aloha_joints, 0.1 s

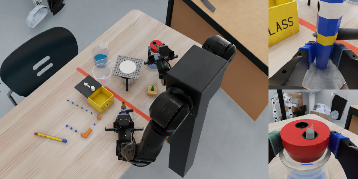R joints 6 3 -4 55 27 -28 40, 341 -298 125, 81 -59 0, -59 -81 1, 62. L joints -12 -23 49 34 -9 -19 -56, 255 57 35, 63 -75 -20, -77 -64 0, 22. Camera -186 544 1206, 35 -44 -83, -78 -63 1
[-0.201, -0.395, 0.858, 0.595, -0.151, -0.328, -0.985, 0.24, 0.106, 0.048, -0.073, 0.957, 0.464, -0.494, 0.702, 0.67]

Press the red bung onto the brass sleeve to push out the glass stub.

[-0.195, -0.394, 0.866, 0.583, -0.147, -0.331, -0.960, 0.00, 0.105, 0.044, -0.071, 0.963, 0.471, -0.497, 0.684, 0.23]
